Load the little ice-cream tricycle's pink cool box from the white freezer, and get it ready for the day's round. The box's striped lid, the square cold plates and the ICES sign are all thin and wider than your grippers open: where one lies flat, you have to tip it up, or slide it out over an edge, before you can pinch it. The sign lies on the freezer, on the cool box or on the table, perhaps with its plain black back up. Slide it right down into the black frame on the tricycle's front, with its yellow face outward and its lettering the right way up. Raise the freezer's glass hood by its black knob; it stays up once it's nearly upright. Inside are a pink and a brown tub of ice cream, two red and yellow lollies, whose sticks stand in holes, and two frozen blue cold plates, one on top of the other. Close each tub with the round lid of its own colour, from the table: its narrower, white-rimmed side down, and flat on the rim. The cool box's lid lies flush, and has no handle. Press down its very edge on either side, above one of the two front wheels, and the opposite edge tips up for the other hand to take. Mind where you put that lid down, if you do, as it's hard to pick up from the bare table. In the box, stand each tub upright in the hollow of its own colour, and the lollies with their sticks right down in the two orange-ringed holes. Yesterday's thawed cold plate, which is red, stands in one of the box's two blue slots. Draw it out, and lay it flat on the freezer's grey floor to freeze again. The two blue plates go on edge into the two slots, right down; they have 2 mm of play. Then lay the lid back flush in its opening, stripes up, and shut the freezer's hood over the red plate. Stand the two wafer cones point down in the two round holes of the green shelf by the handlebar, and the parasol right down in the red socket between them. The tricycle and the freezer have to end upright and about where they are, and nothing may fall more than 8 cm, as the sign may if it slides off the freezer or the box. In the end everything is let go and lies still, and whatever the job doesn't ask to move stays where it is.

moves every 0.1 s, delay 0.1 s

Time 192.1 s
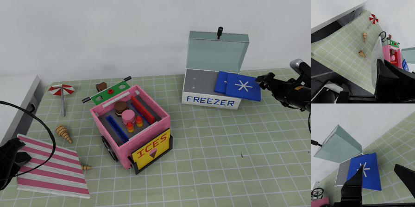C549 R590627374486549586578558479085 L424602296501575566569452554005

R486480505512497526500
R483483506512497526500
R480483508512496526500
R479482509511496524500
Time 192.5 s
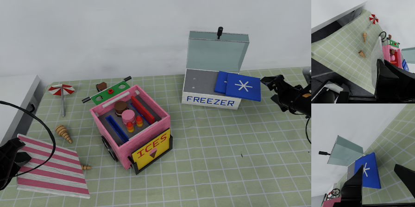C549 R590629373478541589561577480085 L424602296501575566569452554005

R480479510511497521500
R480479510510497519500
R481479511510497518500
R481479510510497518500
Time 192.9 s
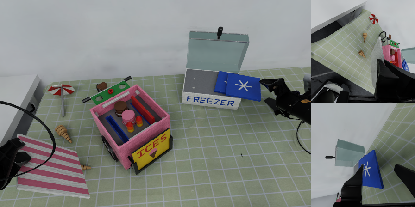C549 R588631373472534590545587481085 L424602296501575566569452554005

R482478510510497515500
R485475510510497511500
R486473509510496507500
R487473509510496505500
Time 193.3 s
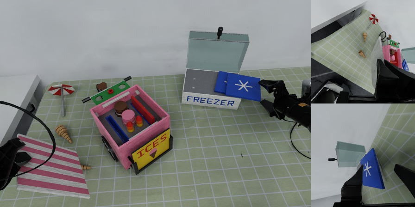C549 R587632373470530591535592481085 L424602296501575566569452554005

R487473509510496505500
R487473509509496504500
R488476508508497504500
R491482506506498502500
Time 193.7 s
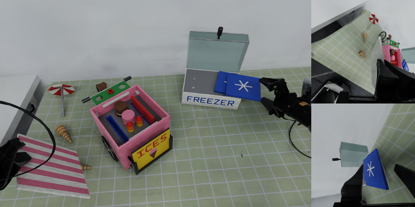C549 R586629375468524591532594486085 L424602296501575566569452554005

R493488504504498501500
R496492502
R499495501
R500497500
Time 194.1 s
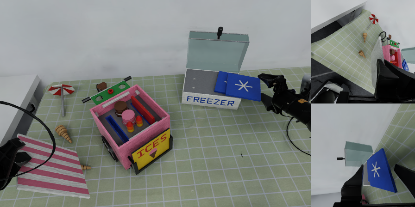C549 R585627376466521592530595490085 L424602296501575566569452554005

hold
hold
hold
hold
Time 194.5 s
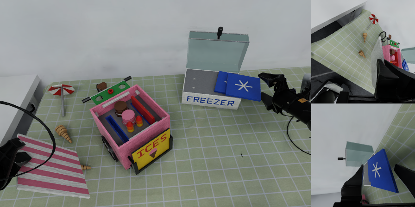C549 R585626376466520592530595490085 L424602296501575566569452554005

hold
R497503505
R494504510501498501500
R493506513501497501500
R494511514499497502500
R496512508498498502500
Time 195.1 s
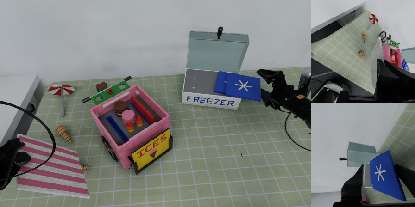C549 R584624380465518592530595494085 L424602296501575566569452554005

R495512507498498502500
R496513507
R495513507499498501500
R496512505
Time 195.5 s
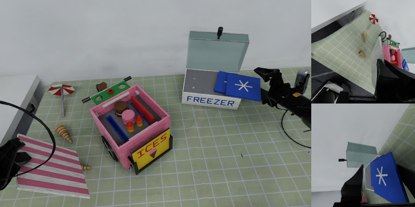C549 R582625383463516591529596495085 L424602296501575566569452554005

R497506502
R497500500
R498501499498499500460
R498501500498499500460
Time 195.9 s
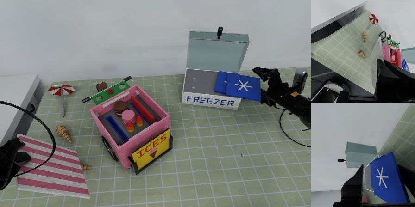C549 R582626383461516591528596495071 L424602296501575566569452554005

R499502500499500499460
R500501500499500499460
R500501500500500499461
R500500500500500499478
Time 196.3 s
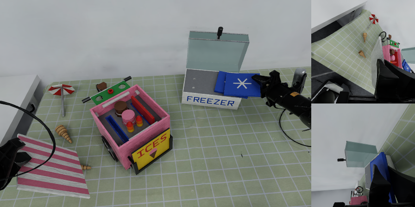C549 R581626383461517590528596494015 L424602296501575566569452554005

R500500500500500499493
R500500500500500500493
R500500500500500500493
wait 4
R503485499501500498493
R506471498501501495493
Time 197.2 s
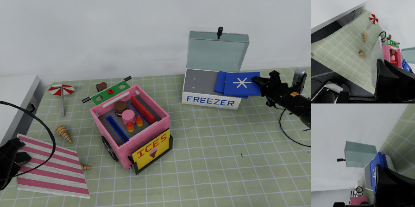C549 R582626383461518590529596493008 L424602296501575566569452554005

R495459494504500489493
R484454490505499485493
R467460485505498482493
R454465482504496481493
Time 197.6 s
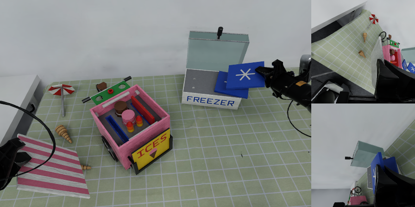C549 R578611381463520591545589499008 L424602296501575566569452554005

R453474482503496484493
R459480485502497488493
R465483486502498490493
R479490491501500494493
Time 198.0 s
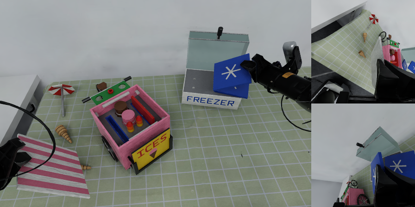C549 R561603376460524589560579506008 L424602296501575566569452554005

R479491491501500495493
R474490490501499494493
R468487487501498493493
R476490491500498495493
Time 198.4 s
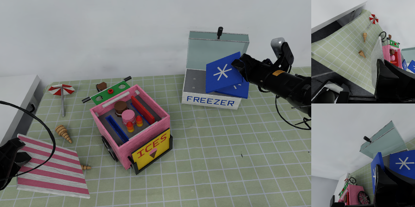C549 R552599372460526588567573509008 L424602296501575566569452554005

R476490491500498495493
R473490489500498495493
R467487487501498493493
R476489491501498496493
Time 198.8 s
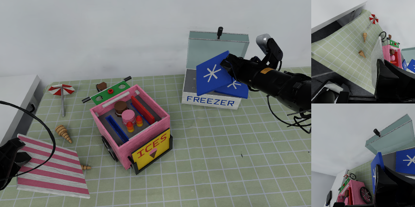C549 R544597369459529587572569511008 L424602296501575566569452554005

R476490491501498495493
R472489491500498495493
R466486488501497493493
R475487492501498496493
